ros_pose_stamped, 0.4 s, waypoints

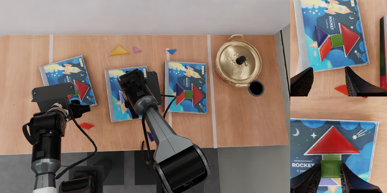R 289 -5 47, -4 -2 -100, -99 -16 4, 28. L 250 204 101, 34 7 -94, 20 -98 0, 48. Camera 146 5 853, 19 -7 -98, 1 -100 7
right_pose: {position: {x: 0.2886, y: -0.0053, z: 0.0466}, orientation: {x: 0.761, y: -0.648, z: -0.008, w: 0.020}}
right_gripper: {position: 0.0281}
left_pose: {position: {x: 0.2499, y: 0.2039, z: 0.1006}, orientation: {x: -0.979, y: -0.096, z: -0.177, w: 0.018}}
left_gripper: {position: 0.0481}

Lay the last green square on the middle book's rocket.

right_pose: {position: {x: 0.2898, y: -0.0109, z: 0.0392}, orientation: {x: 0.764, y: -0.645, z: -0.011, w: 0.016}}
right_gripper: {position: 0.0178}
left_pose: {position: {x: 0.2503, y: 0.2036, z: 0.1014}, orientation: {x: -0.979, y: -0.096, z: -0.179, w: 0.020}}
left_gripper: {position: 0.0471}
